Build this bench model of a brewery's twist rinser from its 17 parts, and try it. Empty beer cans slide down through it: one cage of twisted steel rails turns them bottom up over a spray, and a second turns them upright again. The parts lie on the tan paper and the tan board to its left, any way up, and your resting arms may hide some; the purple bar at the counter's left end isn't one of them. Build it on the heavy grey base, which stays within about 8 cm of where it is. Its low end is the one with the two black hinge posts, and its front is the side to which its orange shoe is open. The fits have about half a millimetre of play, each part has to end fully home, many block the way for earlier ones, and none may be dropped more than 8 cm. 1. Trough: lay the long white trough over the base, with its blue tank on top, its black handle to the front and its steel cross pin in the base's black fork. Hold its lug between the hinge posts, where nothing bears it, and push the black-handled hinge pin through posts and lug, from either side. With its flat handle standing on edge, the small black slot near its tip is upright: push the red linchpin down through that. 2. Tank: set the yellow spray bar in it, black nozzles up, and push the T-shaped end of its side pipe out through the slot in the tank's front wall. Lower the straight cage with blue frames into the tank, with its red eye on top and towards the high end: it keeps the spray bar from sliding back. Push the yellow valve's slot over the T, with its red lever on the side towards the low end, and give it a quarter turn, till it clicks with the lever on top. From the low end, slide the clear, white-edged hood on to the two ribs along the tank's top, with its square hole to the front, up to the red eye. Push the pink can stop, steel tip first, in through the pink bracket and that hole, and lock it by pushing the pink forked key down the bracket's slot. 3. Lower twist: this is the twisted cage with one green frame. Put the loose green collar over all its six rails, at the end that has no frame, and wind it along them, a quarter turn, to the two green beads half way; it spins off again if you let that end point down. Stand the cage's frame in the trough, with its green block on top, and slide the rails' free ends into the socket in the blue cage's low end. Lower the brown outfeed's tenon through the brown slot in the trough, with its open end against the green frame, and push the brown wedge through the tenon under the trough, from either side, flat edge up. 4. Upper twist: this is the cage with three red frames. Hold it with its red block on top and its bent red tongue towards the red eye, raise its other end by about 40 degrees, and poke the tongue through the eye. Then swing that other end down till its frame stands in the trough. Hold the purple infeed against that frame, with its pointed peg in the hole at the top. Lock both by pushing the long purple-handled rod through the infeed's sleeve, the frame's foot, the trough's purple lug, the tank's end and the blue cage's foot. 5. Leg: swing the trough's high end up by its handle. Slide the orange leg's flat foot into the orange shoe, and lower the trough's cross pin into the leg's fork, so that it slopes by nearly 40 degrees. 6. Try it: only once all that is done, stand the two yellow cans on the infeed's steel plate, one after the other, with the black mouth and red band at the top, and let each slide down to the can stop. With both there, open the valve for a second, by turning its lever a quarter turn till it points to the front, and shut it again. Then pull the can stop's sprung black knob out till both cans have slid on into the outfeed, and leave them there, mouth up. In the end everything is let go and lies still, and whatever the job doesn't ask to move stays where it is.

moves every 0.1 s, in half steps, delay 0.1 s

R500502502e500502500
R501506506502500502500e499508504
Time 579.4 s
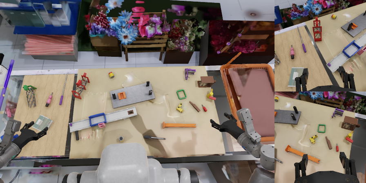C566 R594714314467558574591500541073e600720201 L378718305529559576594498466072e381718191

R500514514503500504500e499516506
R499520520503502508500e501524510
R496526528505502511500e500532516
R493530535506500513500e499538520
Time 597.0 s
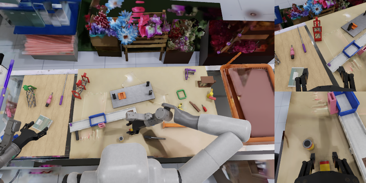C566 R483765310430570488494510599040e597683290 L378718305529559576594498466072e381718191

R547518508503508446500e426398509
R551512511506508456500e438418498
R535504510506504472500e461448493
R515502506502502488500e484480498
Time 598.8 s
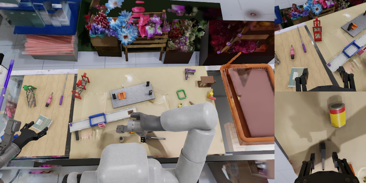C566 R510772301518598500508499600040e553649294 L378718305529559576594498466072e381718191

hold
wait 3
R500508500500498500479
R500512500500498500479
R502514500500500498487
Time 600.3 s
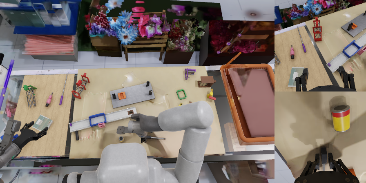C566 R510776301518598500507499600020e550650295 L378718305529559576594498466072e381718191

R502508500
R502508500
R502508500
R502508500
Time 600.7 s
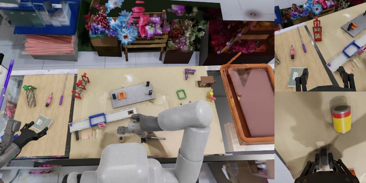C566 R510778301518598500507499600020e550651296 L378718305529559576594498466072e381718191

R502508500e509512511
R502508500e511514511
R501506496
R500504498
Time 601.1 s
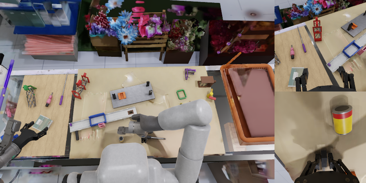C566 R511779301518598500507498600020e550653297 L378718305529559576594498466072e381718191

hold
hold
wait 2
R498500500500500500481
R498500502500500500481
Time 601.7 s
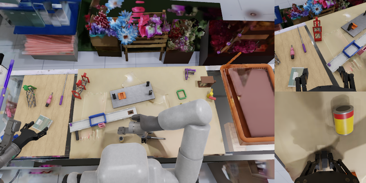C566 R511779300518598500507499600016e550653298 L378718305529559576594498466072e381718191

R500500502500500500489
R500500502500500500489
R500500500500500500489
R500474500
R500450502
R497462506
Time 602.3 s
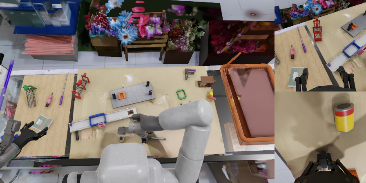C566 R511776300519598499508500600012e551652297 L378718305529559576594498466072e381718191

R498488504
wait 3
L502502502e498502502
L509506507500504498500e495506507
L518512514501508494500e490512515
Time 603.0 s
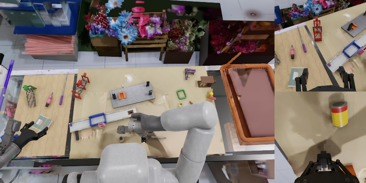C566 R511773300518598500508499600012e553650295 L379719306529559576594498466072e381719192

L529516524501512490500e485518522
L539520529502516488500e480522530
L548524534502520488500e477524535
L558526538502524488500e475524541
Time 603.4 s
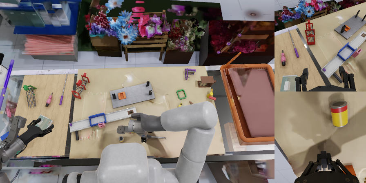C566 R511773301518598500508499600012e553650294 L385722311540556573590492457072e378722197

L568526539502528486500e474524549
L574526540500528488500e473522555
L580526538499530490500e472518559
L585526533499532492500e472514563
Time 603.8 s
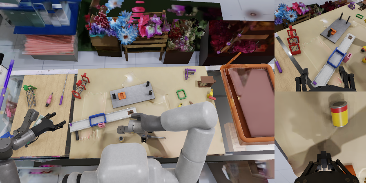C566 R511773301518598500508499600012e553650294 L399728318558552563579485440072e373727206

L587528527497532494500e472508565
L586528523496534498500e473500567
L583530517494532501500e473492567
L577530510494530503500e476486563
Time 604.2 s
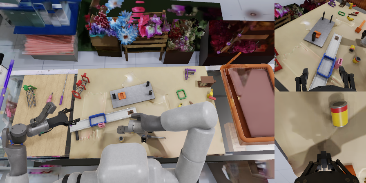C566 R511773301518598500508499600012e553650294 L417734324572551546562480424072e367727219

L568534505493530505500e479480558
L557536499491528507500e481474554
L547536496491524509500e484472548
L535538492493520511500e487470541
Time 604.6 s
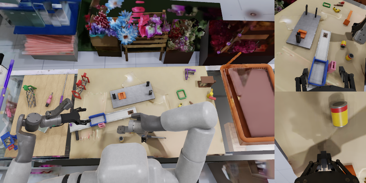C566 R511773301518598500508499600012e553650294 L430741324578556528547478414072e363723231

L525538491492518513500e490466535
L515536490492516513500e490466531
L507532489492512513500e493468523
L499530490493508511500e496470518
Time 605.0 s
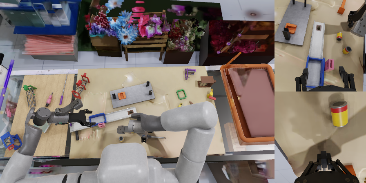C566 R511773301518598500508499600012e553650294 L435749322575564515538477410072e361717238

L495524491495506509500e497474512
L495520493495506507500e497478510
L495514493495504505500e499484508
L496508498e499490504
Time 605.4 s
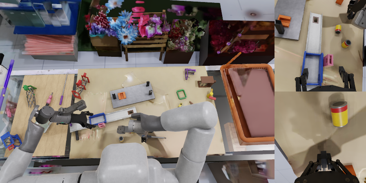C566 R511773301518598500508499600012e553650294 L434754320572569509535475410072e360712240

L498504500e500496502
hold
hold
hold
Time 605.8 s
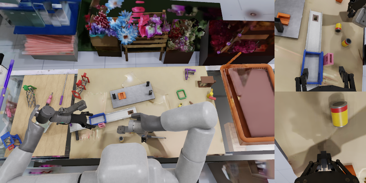C566 R511773301518598500508499600012e553650294 L434755320571570508535475410072e360711240

hold
Le500496500
L502502498502502500500e500496502
L506506499502504500500e500496502
L510508497502506498500e499496504
L510508499504508497500e499494504
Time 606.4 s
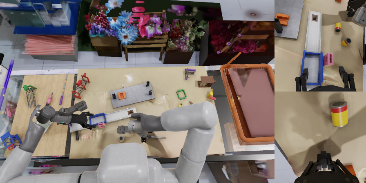C566 R511773301518598500508499600012e553650294 L435755320571570507533476409072e360710241

L512510500504508497500e499492504
L512512498504508497500e499492504
L514512498507508495500e500490502
L514514498507508493500e500488502
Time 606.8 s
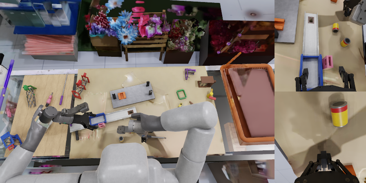C566 R511773301518598500508499600012e553650294 L438757319574567506526479406072e360709242

L513516494507508493500e500488502
L511516495507508493500e500486500
L511516493507508491500e500488500
L508512497509504489500e501484496
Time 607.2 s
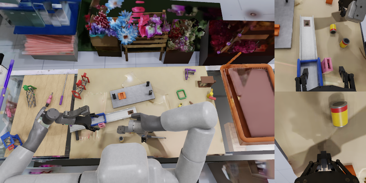C566 R511773301518598500508499600012e553650294 L441761318578562504519483403072e360707242

L507512495507502491500e501484494
L505512493507502491500e501488494
L505508493508502487500e501490490
L501508492508500487500e500492488
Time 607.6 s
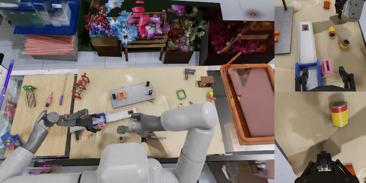C566 R511773301518598500508499600012e553650294 L442762317583555506516488402072e360704240

L499506496510498487500e500494486
L498502498510496485500e500496484
L496500498508494485500e500498484
L494498497508494487500e500498484
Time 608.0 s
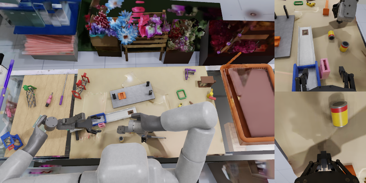C566 R511773301518598500508499600012e553650294 L442763316589545511516493402072e360702238

L494496499508494487500e500500484
L496496499508492487500e502500486
L496496499508492487500e502500486
L496494498508494487500e502502486
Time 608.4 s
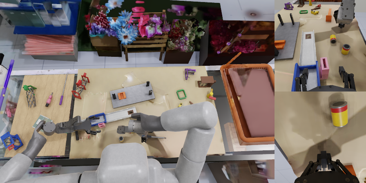C566 R511773301518598500508499600012e553650294 L441763316592535518520497402072e360702235

L496494499505494489500e502502488
L496496499505494491500e501502490
L496496499505494493500e501502490
L496498499503496494500e501502492
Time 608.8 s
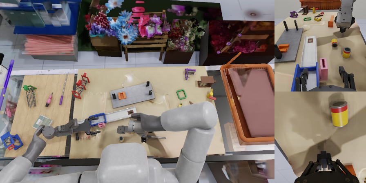C566 R511773301518598500508499600012e553650294 L441761315593527523524500403072e360702233

Le501500496
Le500500500
hold
hold
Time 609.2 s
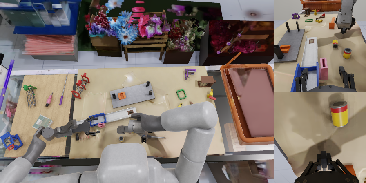C566 R511773301518598500508499600012e553650294 L440761315594525524525501403072e360702232

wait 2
L504500499500500500472
L508500499500500500472
L508502499500500500483
L508502499
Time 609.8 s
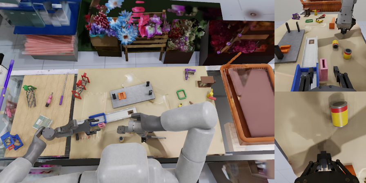C566 R511773301518598500508499600012e553650294 L441761316594525525525501403047e360702232

L508502499
L508504499
L508504499
L508504499
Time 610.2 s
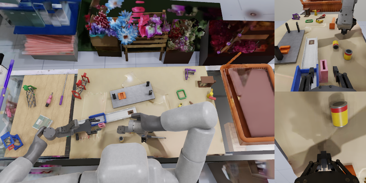C566 R511773301518598500508499600012e553650294 L442761316594525525525501403046e360702233

L508504499
L508504499
L508504499
L508504499
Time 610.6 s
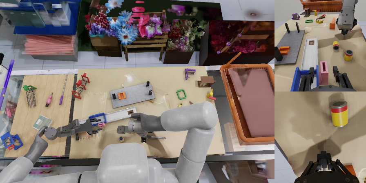C566 R511773301518598500508499600012e553650294 L444762316594525525525501403046e360703234

L508504499
L508504499
L508504499
L506504499
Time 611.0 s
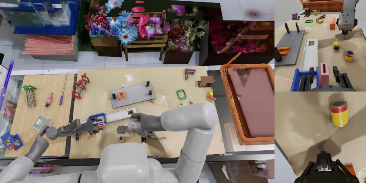C566 R511773301518598500508499600012e553650294 L445762317594525525525501403046e360703234

L502504496
L502504496
L502502498
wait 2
L500502498500500500460
L500502498500500500460
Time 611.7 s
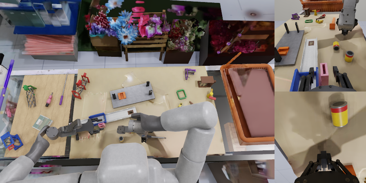C566 R511773301518598500508499600012e553650294 L445762317594525525525501403039e360703235

L500502498500500500469
L500502498500500500485
L500502498500500500485
L500502500500500500485
L500476500
L500452500
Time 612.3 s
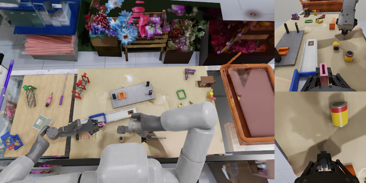C566 R511773301518598500508499600012e553650294 L445762316594525525525501403016e360703234

L500458502
L502482502
L502496500
L500496502
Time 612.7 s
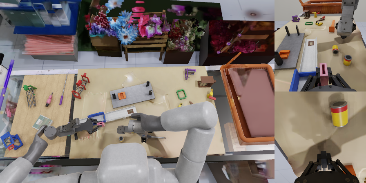C566 R511773301518598500508499600012e553650294 L445757316594525525525501403016e360702232

L500496502
L500496502
L500496502
L500496502
L500496502
L500496502
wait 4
R498498504500498502490e504500499
R491498511501498506490e510500497
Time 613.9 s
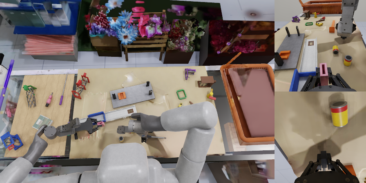C566 R511773301518598500507499600012e554650294 L445756316594525525525501403016e360702232

R483496522504496513490e519500494
R478494531504494519490e529498492
R476490533503492521490e535500490
R475484539505490523490e540500487
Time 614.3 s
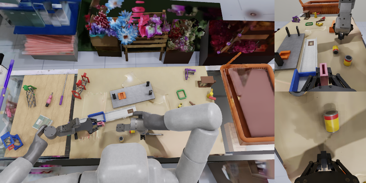C566 R507772305508600503502497600012e558650293 L445756316594525525525501403016e360702232

R475480539505484525490e544500485
R481476540505482523490e546502484
R488476535503480521490e549504482
R496474530504476519490e549506480
